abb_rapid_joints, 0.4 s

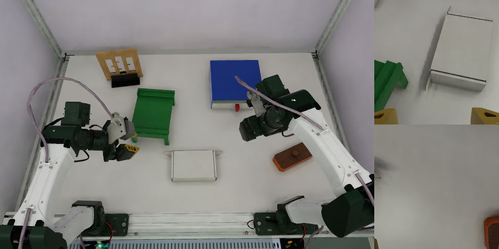R joints 21 75 73 -72 -1 3, 247 -208 187, 26 11 -96, 32 -95 -3, 70. L joints -2 59 52 -60 51 62, 201 169 203, 22 -79 -57, -97 -26 -1, 44. Camera -168 6 954, 50 0 -87, -1 -100 -1
T_ROB_R: MoveAbsJ [20.7,74.8,72.8,-71.7,-1.0,3.0], vmax, fine, tool0;
T_ROB_R: g_MoveTo 69.8;
T_ROB_L: MoveAbsJ [-2.5,59.1,51.9,-59.5,51.2,61.6], vmax, fine, tool0;
T_ROB_L: g_MoveTo 43.5;

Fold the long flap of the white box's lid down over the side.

T_ROB_R: MoveAbsJ [19.3,75.2,72.8,-67.4,0.0,1.6], vmax, fine, tool0;
T_ROB_R: g_MoveTo 70.1;
T_ROB_L: g_MoveTo 44.7;
